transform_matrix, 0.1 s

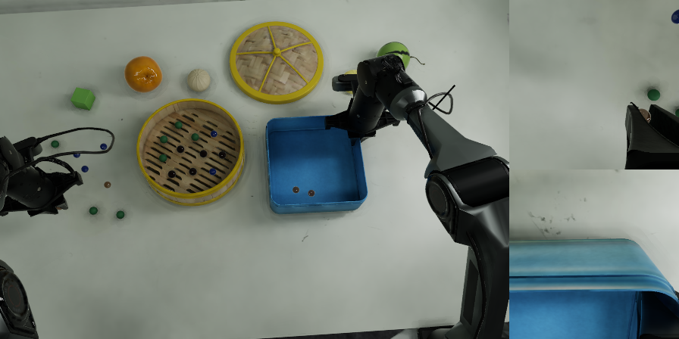R 423 -196 26, -8 -1 -100, -2 -100 1, 3. L 302 398 78, -1 -1 -100, 35 -94 0, 13. Camera 56 34 855, 35 -1 -94, -7 -100 -1
right matrix: 0.997 -0.016 -0.082 0.423 -0.016 -1.000 -0.006 -0.196 -0.082 0.008 -0.997 0.026; gripper: 0.003
left matrix: 0.938 0.345 -0.013 0.302 0.345 -0.939 -0.009 0.398 -0.016 0.004 -1.000 0.078; gripper: 0.013

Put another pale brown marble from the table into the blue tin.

right matrix: 0.997 -0.015 -0.082 0.423 -0.016 -1.000 -0.008 -0.196 -0.082 0.009 -0.997 0.026; gripper: 0.000
left matrix: 0.947 0.320 -0.014 0.305 0.319 -0.948 -0.009 0.358 -0.016 0.004 -1.000 0.098; gripper: 0.007
